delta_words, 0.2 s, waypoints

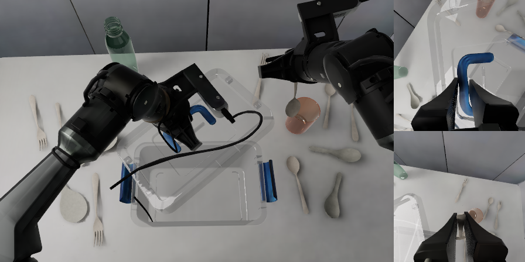R 179 503 358, -4 81 58, 98 -7 17, 10. L -30 585 284, 27 92 27, 63 5 -78, 15. Camera 834, 0 92 40, 100 0 0

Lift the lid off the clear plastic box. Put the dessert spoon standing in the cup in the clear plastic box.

R left 4 up 3 near 7 ccw 1 close 10 L left 2 up 28 away 6 tipaway 3 ccw 2 tipright 2 close 15
